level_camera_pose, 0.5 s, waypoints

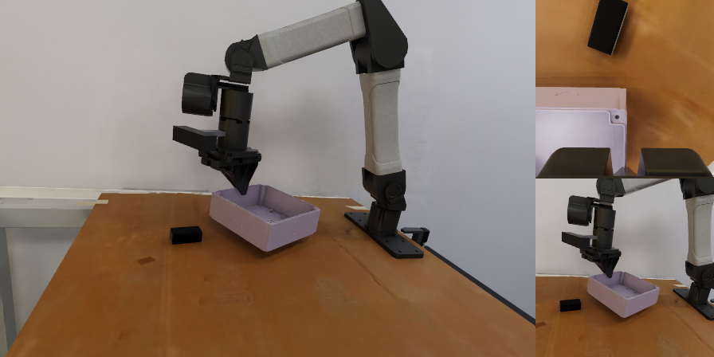R -22 203 603, 0 100 0, -73 0 69, 1. Camera 271, 4 28 96, 99 -14 0
R495551401500600500427500569001

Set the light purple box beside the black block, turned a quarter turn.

R504552391501600499473501596000
